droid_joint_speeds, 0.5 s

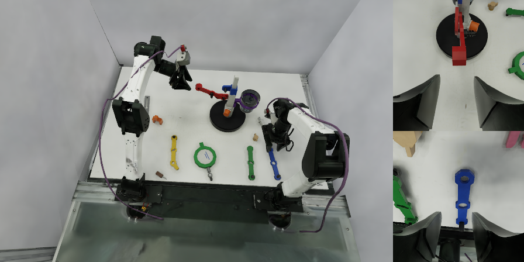R joints 4 94 62 -61 -1 -6, 233 -293 65, -4 1 -100, 16 -99 -1, 44. L joints -8 131 140 -83 63 71, 442 109 248, 1 -90 -43, -100 -2 1, 47. Camera -159 42 930, 47 3 -88, 6 -100 0

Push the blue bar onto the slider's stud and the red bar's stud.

[0.00, 0.01, 0.00, 0.00, 0.00, 0.00, 0.54, 0.00, 0.00, -0.01, 0.01, 0.00, 0.00, 0.52]
